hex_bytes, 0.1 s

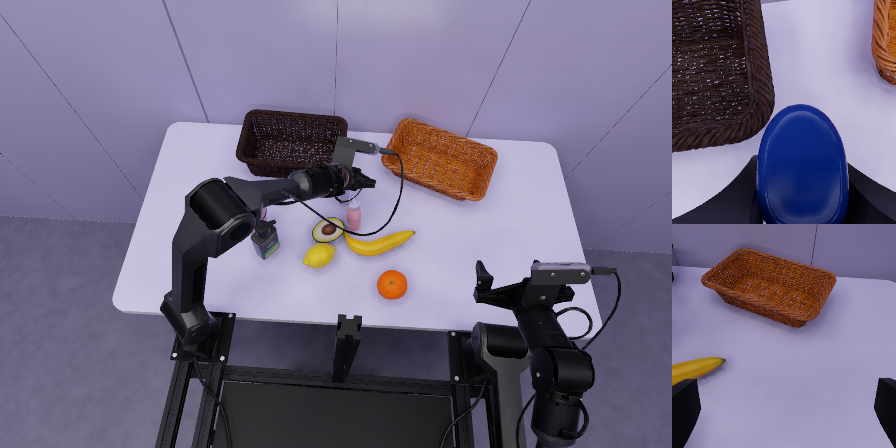R 340 687 278, 1 48 88, 100 -4 1, 100. L 41 830 585, 12 79 61, 97 3 -23, 34. Camera 953, 2 88 47, 100 -2 0

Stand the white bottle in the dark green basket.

8008008008008008000008288067D37FA80A809FFF
